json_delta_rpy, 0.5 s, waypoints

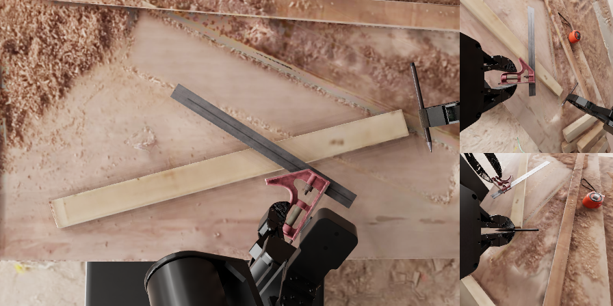R 391 -321 60, -3 34 -94, 25 -91 -34, 7. L 240 -123 61, 44 -25 -86, -52 -85 -2, 34. Camera 297 4 860, 5 -4 -100, 1 -100 4

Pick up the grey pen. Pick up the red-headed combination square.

{"right": {"position": {"x": 0.9, "y": -4.9, "z": -1.0}, "rotation": {"roll": -0.2, "pitch": 0.0, "yaw": 0.0}, "grip": 0.00}, "left": {"position": {"x": -0.8, "y": -0.2, "z": -0.4}, "rotation": {"roll": 0.1, "pitch": 0.4, "yaw": -0.5}, "grip": 0.00}}
